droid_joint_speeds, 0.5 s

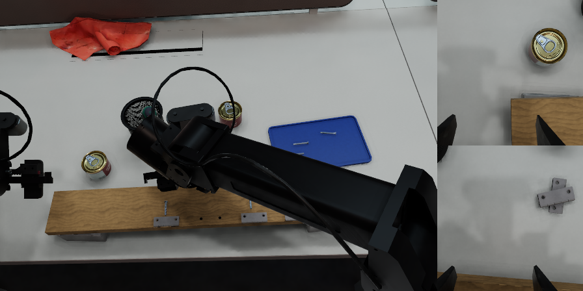R joints 56 124 107 -55 22 45, 316 78 91, 46 6 -89, 16 -99 2, 57. L joints 22 62 52 -48 11 18, 274 375 141, 50 1 -86, 0 -100 -1, 57. Camera -3 -10 691, 53 7 -85, 3 -100 -7

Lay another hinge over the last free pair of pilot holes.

[-0.32, -0.08, -0.25, 0.28, -0.23, -0.49, 0.34, 0.00, 0.00, 0.00, 0.00, 0.00, 0.00, 0.34]
